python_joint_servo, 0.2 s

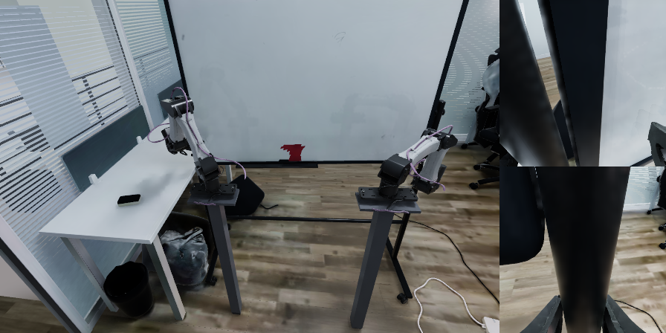R joints -48 172 75 81 -38 -10, 418 -660 9, 96 -15 -22, -16 -99 0, 26. L joints 48 119 48 37 62 33, 384 559 215, 92 -30 -26, -32 -95 -3, 89. Camera -855 -7 833, 83 18 -53, 16 -98 -9
right.servo_j([-0.836, 3.007, 1.314, 1.415, -0.662, -0.171])
right.gripper.move(0.026)
left.servo_j([0.844, 2.083, 0.841, 0.642, 1.089, 0.576])
left.gripper.move(0.089)

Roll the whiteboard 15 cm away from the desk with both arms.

right.servo_j([-0.843, 3.008, 1.328, 1.379, -0.649, -0.178])
right.gripper.move(0.000)
left.servo_j([0.834, 2.079, 0.828, 0.610, 1.103, 0.589])
left.gripper.move(0.090)
